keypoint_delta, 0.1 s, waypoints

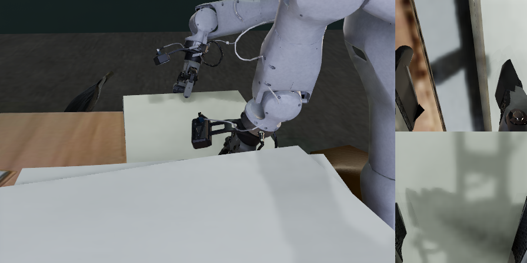R -46 528 1523, -27 88 -39, -26 33 91, 87. L 58 523 1019, -42 84 33, 0 -37 93, 60. Camera 579, 0 39 92, 100 0 0

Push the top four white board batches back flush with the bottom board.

R501501479503499502500498491 L500500499501501498499499506
